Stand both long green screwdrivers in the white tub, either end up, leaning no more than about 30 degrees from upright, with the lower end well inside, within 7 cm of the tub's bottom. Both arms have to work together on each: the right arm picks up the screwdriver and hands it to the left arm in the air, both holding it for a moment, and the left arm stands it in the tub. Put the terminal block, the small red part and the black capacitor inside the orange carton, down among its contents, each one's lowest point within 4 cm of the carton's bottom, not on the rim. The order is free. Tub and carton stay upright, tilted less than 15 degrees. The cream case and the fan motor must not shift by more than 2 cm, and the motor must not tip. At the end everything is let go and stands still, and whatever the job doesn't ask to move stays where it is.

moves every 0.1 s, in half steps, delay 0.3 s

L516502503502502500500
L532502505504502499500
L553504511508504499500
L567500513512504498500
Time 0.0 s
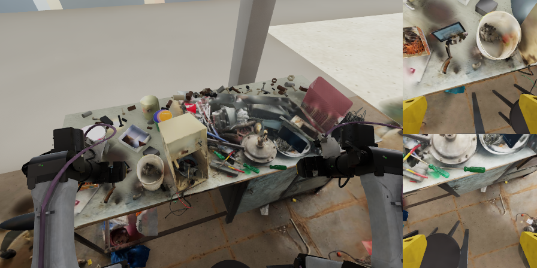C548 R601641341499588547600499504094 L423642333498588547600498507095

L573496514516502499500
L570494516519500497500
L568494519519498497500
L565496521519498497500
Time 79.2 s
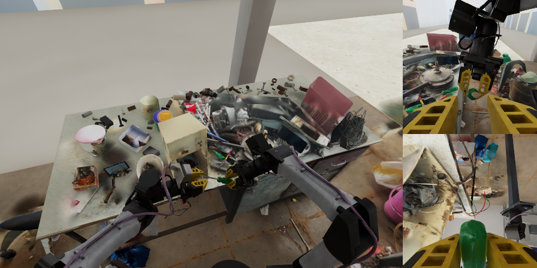C548 R528668341432574496520513403022 L507645334593500536536494407030

L498492498
hold
hold
L500506500
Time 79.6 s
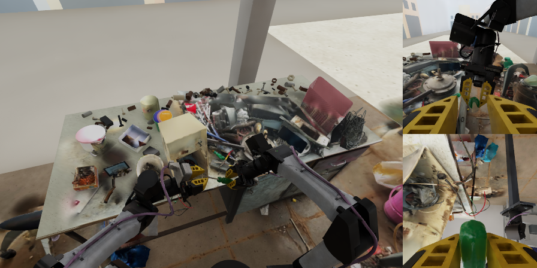C548 R528668341432574496520513403022 L507641334593495537537498407030

L500506500
L500506500
L500506500
L500506500
L500506500
L500506500
L500506500
L500506500
L500506500
L500506500
L500506500
L500506500
L500506500498500502471
L500506500498500502471
L500506500498500502488
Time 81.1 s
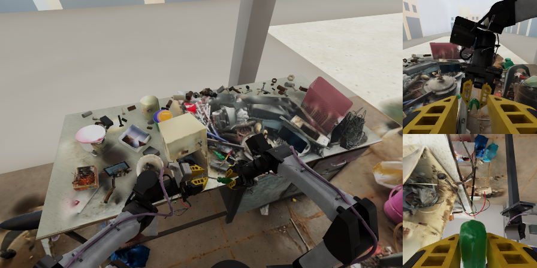C548 R528668341432574496520513403022 L507641334593495537537499407030

L500506500
L500506500
L500506500
L500506500
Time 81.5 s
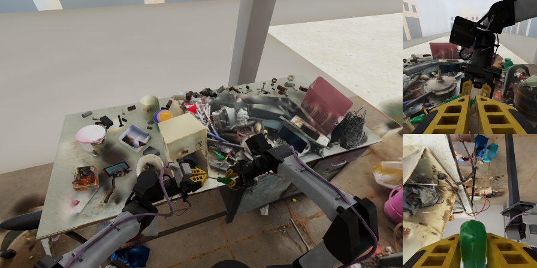C548 R528668341432574496520513403022 L507641334593495536536499407006

L500504500
L500504500
L500504500
L500504500
L500504502
L500504502
L500504502
L500504502
L500504502
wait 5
R500498500500500500522
R500498500500500500522
R500498500500500500517
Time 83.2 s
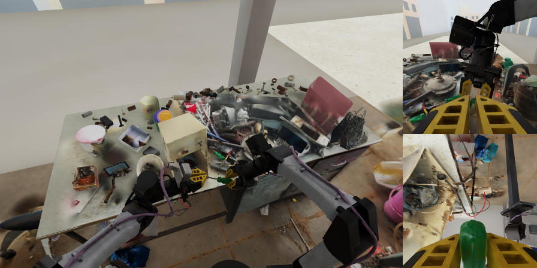C548 R528669341433574496520513403022 L507641333593495536536498407006

L500484500507502495496
L500478498509502493496
L500478498509502493496
R516484503502498498500 L491468492509502495496
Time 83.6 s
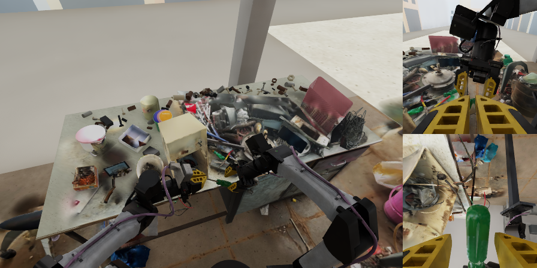C548 R528669341433574496520513403043 L507644334593500537537495407006

R532468503505496497500 L479464490507502495496
R538472504515484492500 L464454486504500499496
R540488503524474488500 L450444482500498500496
R533512495529464483500 L447442479497496504496
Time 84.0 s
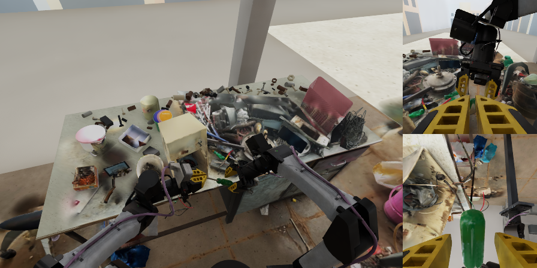C548 R528668341433574496521513403043 L507643334593498537537497407006

R531526497532460479500 L449442479495496505496
R530530505536460478500 L450452482490494509496
R529534509537460476500 L450464482488494510496
R530538513538460476500 L450476484484492511496
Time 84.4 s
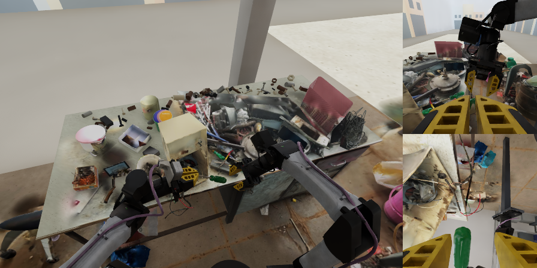C548 R533666341436577495532521408043 L499636332591497540540498409006

R534544514537460476500 L450484484484490513496
R539550519537458474500 L452490486481490515496
R545552524537458474500 L452494484481488515496
R549552535539458474500 L450498484481486515496
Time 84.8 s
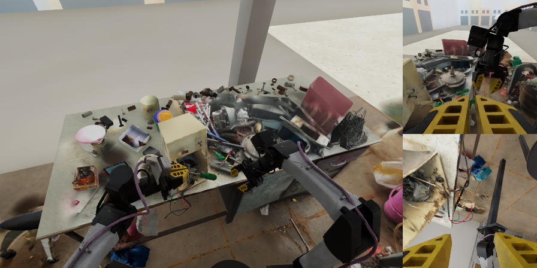C548 R536668341443582497551533420043 L490630331589502546546496411005

R556556540539460474500 L450502482481486515496
R559558546539458474500 L448504483479484517496
R561556549539458474500 L448506485479482517496
R566556556541458474500 L443510488479480519496
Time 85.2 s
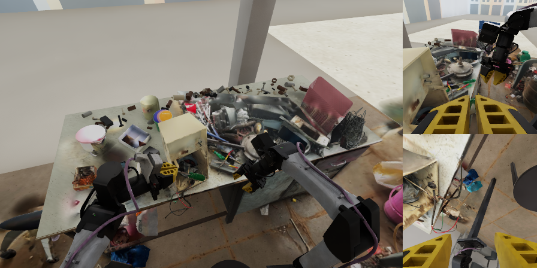C548 R542674343451587500569539438043 L482629331584511554555493416005

R571558561540458476500 L440516492478478521496
R555544548532468481500 L457512491483484515496
R554544552532466481500 L456518499481484515496
R556546554532464479500 L446524509479482517496
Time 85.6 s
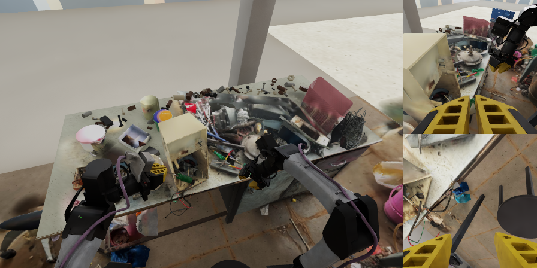C548 R550681349459591507582540459043 L473630332576523561564491424005

R565552560537460476500 L431524527479478519496
R571554561537460476500 L429524535481478519496
R551540547530468481500 L454518521486486514496
R543532544532466481492 L460518524488490512496
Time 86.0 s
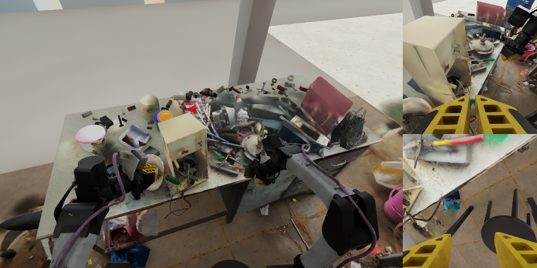C548 R558687355464592513590539479043 L465633334567534566573490432005

R543532544534464479492 L456514531490490511496
R547536544537462476495 L447512548490488511496
R553536547537460476500 L446516554490488511496
R545530544539458474500 L452514555492490511496
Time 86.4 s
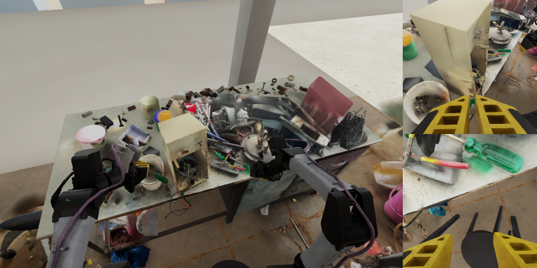C548 R566692361468592520594533499038 L456637340557545569580490440005

R540526541541458474500 L453512553492490509496
R535522534541458474500 L452512555494490509496
R531514534542458477500 L452512557494490509496
R527502533544458477500 L458524548496490510496
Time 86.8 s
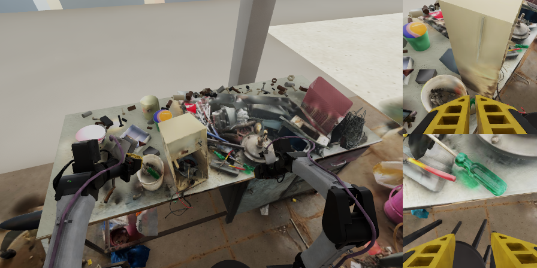C548 R572696366471591529595524521036 L448642350550552569584490447005

R523492530546458477500 L461530538501492508496
R518484527548458478500 L472536520503496507496
R516478527548458478500 L480544509
R512476526548460478500 L488554502
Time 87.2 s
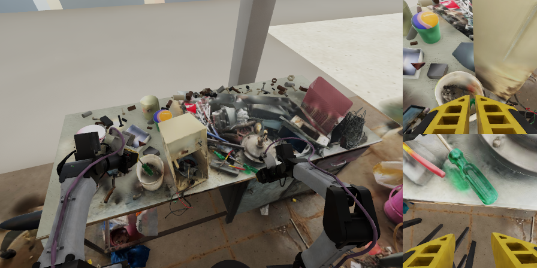C548 R576702368472589536589509545036 L441648360543558569588491452005

R508476524548458480500 L490554500
R507476521548458480500 L490550500
R505474519548458482500 L490546498
R503474521545460483500 L492540499
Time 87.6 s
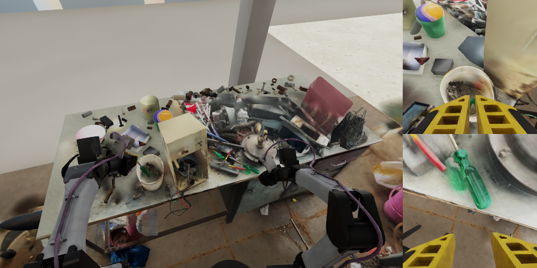C548 R578702369473585545579494560036 L438656360542559569588493453005

R501474520543464485500 L494532499
R498474522538468488500 L498522502506502499496
R499476518530478491500 L500510502507502497496
R496480522525484494500 L500508500
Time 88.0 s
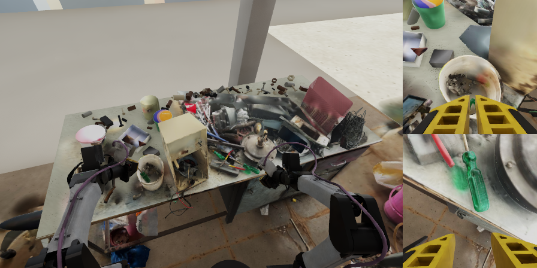C548 R579702369470580552565477572036 L437666359540560569589493454005

R494486521523488496500 L500508498
R495492519519488497500 L500512498
R493500517517490497500 L501514496
R493506517514490498500 L503514496
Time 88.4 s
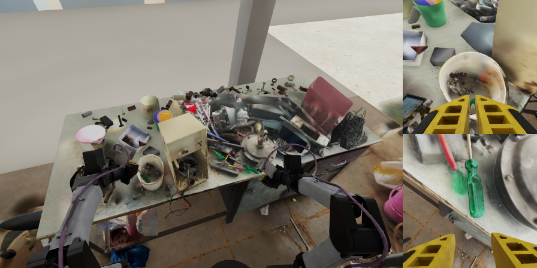C548 R579701371467575558555465576036 L436669360540559571589495455005

R493512517512490498500 L503514496
R494512513508494499500 L505510497501504496496
R494506509508496499500 L505504497499504496496
R497502506506498501500 L505502497499504496496
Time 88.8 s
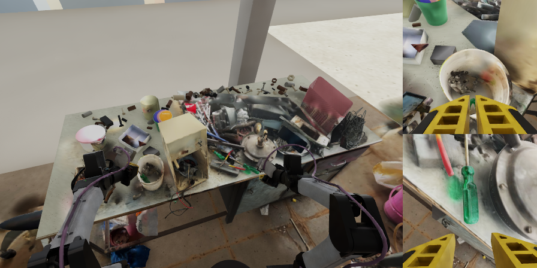C548 R578701373466572560551460576036 L435672360539558571589495455005

R499502506 L505502497499504496496
R499502504 L505502497499504496496
R497502504 L505502495499504496496
R498504502 L505502495499504496496
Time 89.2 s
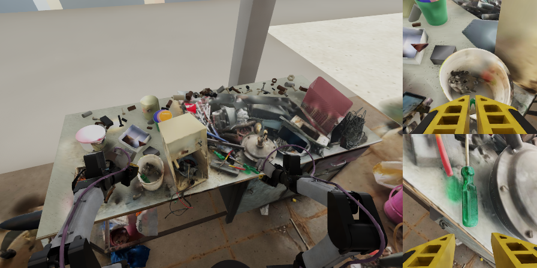C548 R578702374466572561549459577036 L435672360539558571589495455005

R498504500 L505502495
L503502496
L503502496
L501502496
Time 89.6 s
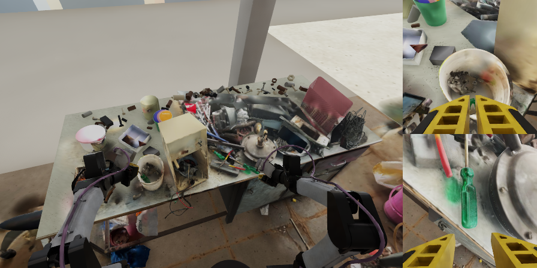C548 R578702374465571562549458576036 L436672360541557571588495454005

hold
hold
hold
L500502498498500500520
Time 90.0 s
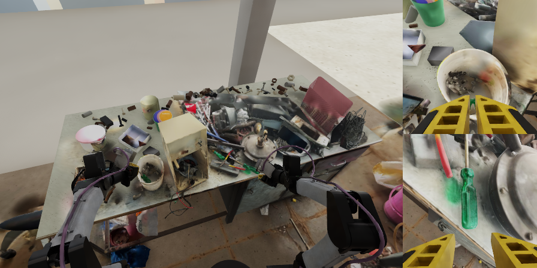C548 R577702374465570562549457576036 L436672359542557571588494453005

L500502498498500500520
L500502498498498500516
hold
hold
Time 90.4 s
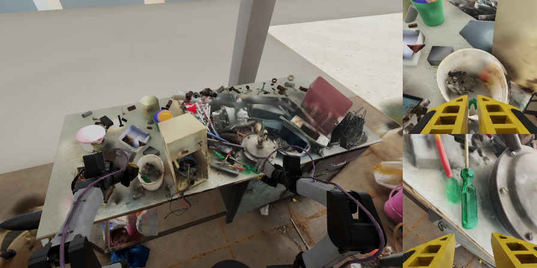C548 R577702374465570562549457576036 L436672359542557570588493453023

hold
R500504502 L493478495
R497508506 L488456488
R494512509 L488428478
R491514515498500502500 L490400472506502503500
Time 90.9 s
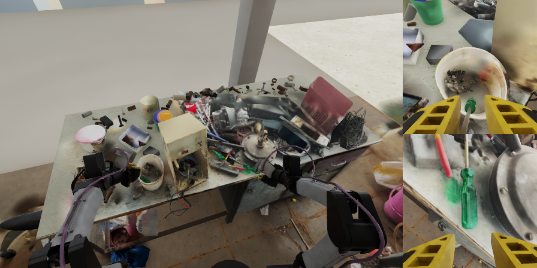C548 R577702374465570562549457576036 L436673359542558570588493453024

R491508517 L499402467506504503500
R488504520 L526422456
R485496528 L548446445
R485490530506498501500 L554462446
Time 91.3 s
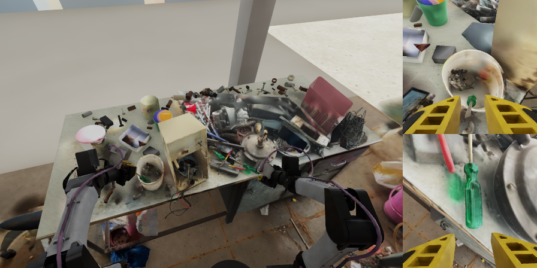C548 R577707374465573559549461578036 L433662356540558571589494455024

R485490532 L562464447
R486492532504500501500 L561474449
R487494530 L552484456496496499500
R487496528 L545490459494494497500
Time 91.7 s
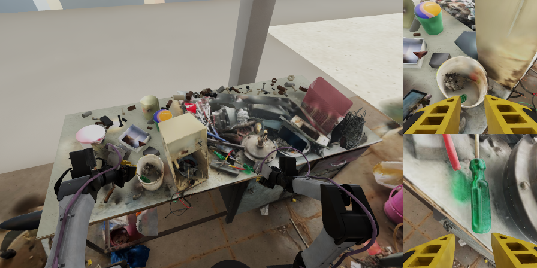C548 R576709375464573558549462578036 L439654350542557571588495452024

R487494526 L536494466494492499500
R489494529 L534494469494492499500
R490494525 L524496476496492499500
R492494525504500499500 L517496481496492499500
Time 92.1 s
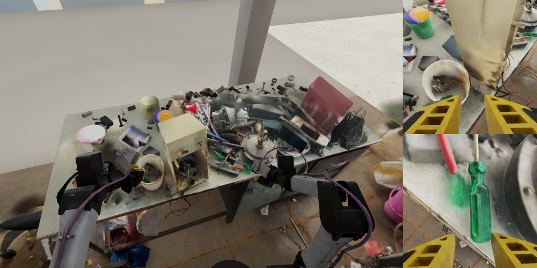C548 R575710377464573557549463579036 L449650343544556570587495450024

R492494523 L513500484496492501500
R492494523 L514498486496494501500
R492494521502502498500 L513496486498494502500
R492492521 L510494488500494500500
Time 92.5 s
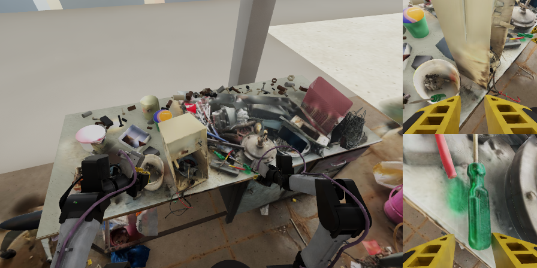C548 R574711378463573557549463579036 L454648339544557570587493451024

R492492521 L510492488502494500500
R492494523 L510492488
R490494523 L508496491
R490494523 L503500494
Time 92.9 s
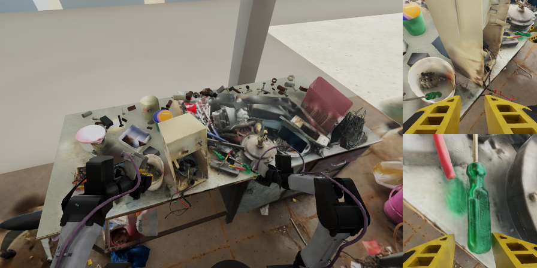C548 R574712378463574557550464579036 L456648337543558569587493452024

R490492523
R492494523
R490492523
R490492523506500499500
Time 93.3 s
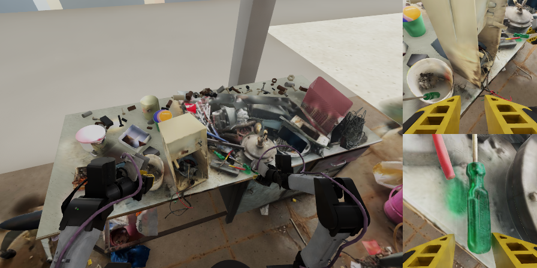C548 R574712378463574557550465579036 L458647336543557570588493452024

R490494523
R490494523506500499500
R490492523507500497500
R490492523507500497500
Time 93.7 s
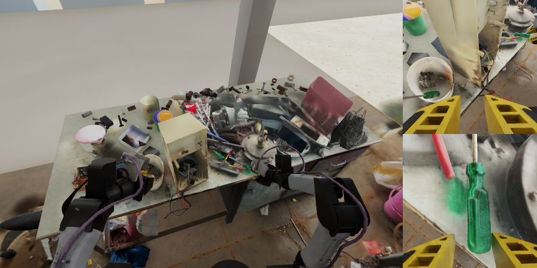C548 R574712378463574557550465579036 L458647336542558570588493453024

R492494523507500497500
R493484517507498497500
R494476509507498497500
R494476509507498497500
